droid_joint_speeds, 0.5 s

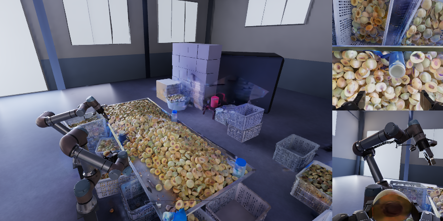R joints 52 -96 123 -26 -55 -3, 242 -135 714, -30 95 -1, 95 30 7, 64. L joints 73 -127 113 -103 -82 -15, 371 369 813, 48 0 -88, -1 100 -1, 88. Camera 106 -1429 1685, 45 79 -41, 87 -50 0

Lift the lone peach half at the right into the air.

[0.02, -0.03, 0.03, 0.12, 0.04, 0.07, 0.27, 0.00, 0.00, 0.00, 0.00, 0.00, 0.00, 0.00]
